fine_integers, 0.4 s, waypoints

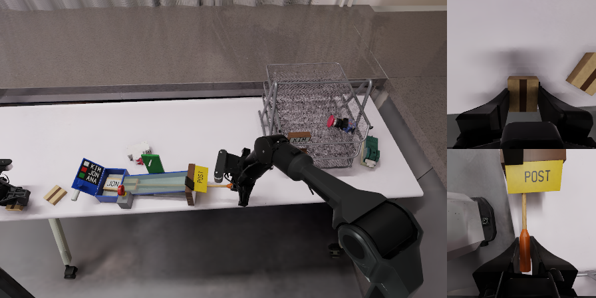R 351 -57 101, 10 33 -94, 99 -14 5, 16. L 362 605 23, 11 1 -99, -5 -100 -2, 41. Camera 7 -2 773, 57 -4 -82, -4 -100 1
35102,-5677,10084,-21940,-19310,-4367,1566,36212,60485,2339,-31219,740,-1764,4138

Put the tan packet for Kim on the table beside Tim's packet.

35103,-5677,10085,-21969,-19286,-4425,0,36813,61185,1750,-31029,527,-2146,3489
